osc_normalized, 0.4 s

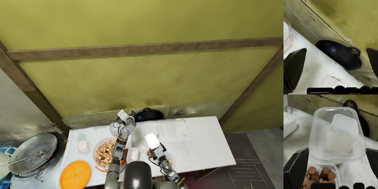R 290 -113 135, 89 33 -32, 41 -88 25, 77. L 461 83 272, 76 17 -63, 56 -67 49, 81. Camera -81 0 1132, 66 -1 -75, -1 -100 1

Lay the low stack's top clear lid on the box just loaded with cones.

[-0.441, -0.413, -0.276, 0.183, 0.226, -0.332, -0.61, -0.001, -0.003, -0.003, 0.000, 0.000, 0.000, -1.00]
